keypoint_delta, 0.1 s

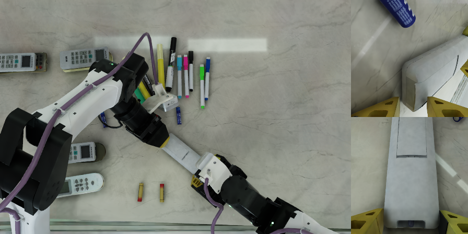R 57 833 35, -58 67 47, 64 0 77, 44. L -48 827 106, 54 69 -48, 55 -72 -42, 22. Camera 847, -1 98 20, 100 1 0

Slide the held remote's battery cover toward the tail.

R500500500506499508493499493 L486524518486519508489508507
